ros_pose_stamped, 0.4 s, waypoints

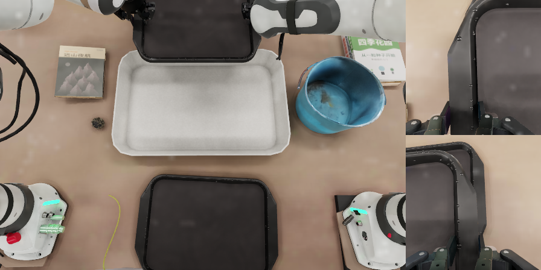R 634 -162 123, 28 11 -95, 2 -99 -11, 34. L 614 234 132, 17 2 -98, 4 -100 -1, 38. Camera 1 3 860, 28 1 -96, 2 -100 0
right_pose: {position: {x: 0.6344, y: -0.1623, z: 0.1234}, orientation: {x: -0.988, y: -0.004, z: -0.144, w: 0.054}}
right_gripper: {position: 0.0343}
left_pose: {position: {x: 0.6141, y: 0.2342, z: 0.1320}, orientation: {x: -0.996, y: -0.021, z: -0.087, w: 0.009}}
left_gripper: {position: 0.0379}

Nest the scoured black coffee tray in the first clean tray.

right_pose: {position: {x: 0.7395, y: -0.1694, z: 0.1124}, orientation: {x: -0.989, y: -0.008, z: -0.142, w: 0.050}}
right_gripper: {position: 0.0001}
left_pose: {position: {x: 0.7208, y: 0.2270, z: 0.1095}, orientation: {x: -0.995, y: -0.017, z: -0.094, w: 0.002}}
left_gripper: {position: 0.0004}
